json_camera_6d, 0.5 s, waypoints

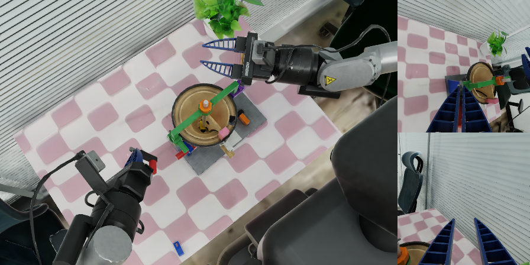R 19 -181 878, -99 -13 3, 13 -99 2, 33. L -139 50 847, 9 -61 79, 69 -53 -49, 5. Camera 1120, 0 -25 -97
{"right": {"position": [0.019, -0.181, 0.878], "rotation": [-0.030, -0.021, -0.999, 0.133, -0.991, 0.016], "gripper": 0.033}, "left": {"position": [-0.139, 0.050, 0.847], "rotation": [-0.716, -0.591, -0.371, 0.692, -0.531, -0.488], "gripper": 0.005}}

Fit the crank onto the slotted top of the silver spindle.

{"right": {"position": [0.019, -0.180, 0.877], "rotation": [-0.028, -0.022, -0.999, 0.130, -0.991, 0.018], "gripper": 0.033}, "left": {"position": [-0.086, -0.073, 0.824], "rotation": [-0.580, -0.501, -0.642, 0.797, -0.187, -0.574], "gripper": 0.000}}
